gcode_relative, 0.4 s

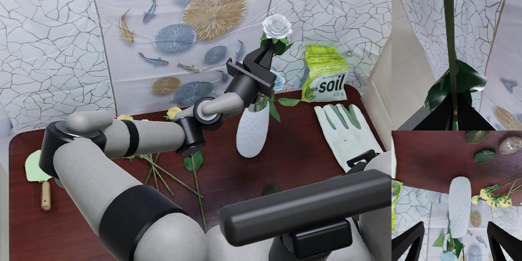R 237 -284 192, 63 29 -72, -41 91 0, 69. L 440 -169 428, 58 -74 35, 77 64 8, 4. Camera -166 165 1138, 53 -15 -83, -28 -96 0

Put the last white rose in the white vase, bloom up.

T1 G91 G1 X0.0 Y0.0 Z0.0 A0.0 B0.0 C0.0 S70.0
T2 G91 G1 X1.4 Y0.5 Z-30.2 A-0.1 B-0.1 C0.1 S0.1
